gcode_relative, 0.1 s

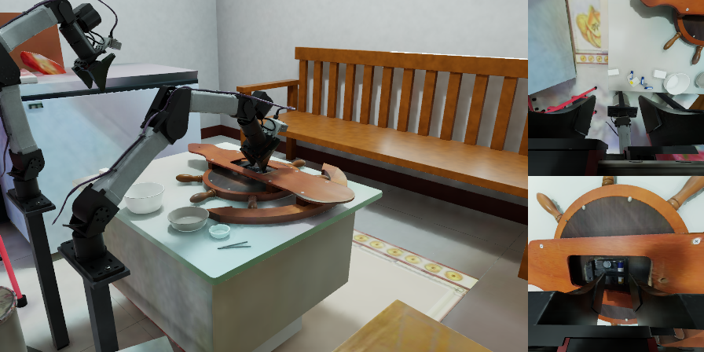R 598 -151 73, 58 16 -80, -1 -98 -20, 46. L 273 283 319, 49 3 -87, 4 -100 -1, 87. Camera -278 -1086 513, 65 67 -35, 72 -69 0

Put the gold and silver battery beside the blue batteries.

T1 G91 G1 X-1.7 Y0.4 Z-3.6 A-0.2 B0.8 C0.1 S45.7
